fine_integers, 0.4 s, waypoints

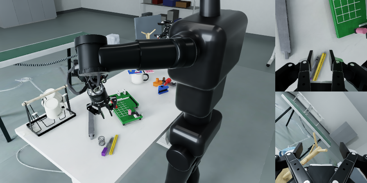R 510 -477 315, 99 16 -2, 12 -69 72, 87. L 317 252 106, -4 -27 -96, -66 -72 23, 35. Camera -257 801 704, 50 -69 -52, -81 -59 0
51005,-47682,31453,17533,9052,18385,8740,31739,25191,10634,26833,-10199,886,3477

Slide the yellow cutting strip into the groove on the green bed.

51005,-47682,31453,17533,9052,18385,8740,27367,25276,9085,26875,-15137,-11,3392
